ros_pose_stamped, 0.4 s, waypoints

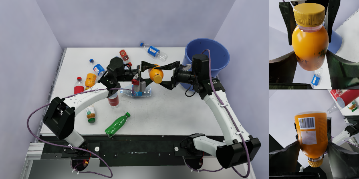R 262 -93 344, 43 84 -34, -59 -3 -80, 62. L 293 -89 324, -2 -100 4, -53 -2 -85, 63. Camera -174 15 951, 51 0 -86, -1 -100 0
right_pose: {position: {x: 0.2621, y: -0.0935, z: 0.3438}, orientation: {x: -0.716, y: 0.399, z: 0.020, w: 0.573}}
right_gripper: {position: 0.0619}
left_pose: {position: {x: 0.2925, y: -0.0889, z: 0.3244}, orientation: {x: 0.186, y: -0.668, z: 0.690, w: 0.206}}
left_gripper: {position: 0.0631}

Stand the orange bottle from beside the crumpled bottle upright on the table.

right_pose: {position: {x: 0.2613, y: -0.0932, z: 0.3421}, orientation: {x: -0.717, y: 0.401, z: 0.023, w: 0.570}}
right_gripper: {position: 0.0213}
left_pose: {position: {x: 0.2921, y: -0.0889, z: 0.3268}, orientation: {x: 0.183, y: -0.666, z: 0.694, w: 0.204}}
left_gripper: {position: 0.0228}
